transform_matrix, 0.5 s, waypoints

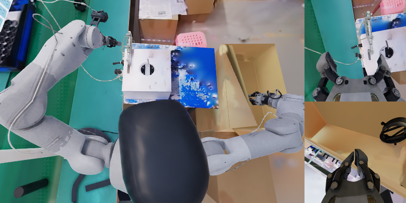R 358 -638 37, 42 36 -83, -90 9 -42, 0. L 559 240 324, 56 -9 -82, -16 -99 0, 126. Camera 48 3 960, 28 0 -96, 1 -100 0
right matrix: 0.076 -0.903 0.423 0.358 -0.928 0.092 0.362 -0.638 -0.366 -0.420 -0.831 0.037; gripper: 0.000
left matrix: 0.813 -0.155 0.562 0.559 -0.129 -0.988 -0.086 0.240 0.568 -0.003 -0.823 0.324; gripper: 0.126

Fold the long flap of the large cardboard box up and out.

right matrix: 0.151 -0.910 0.385 0.362 -0.960 -0.042 0.276 -0.588 -0.235 -0.412 -0.881 0.116
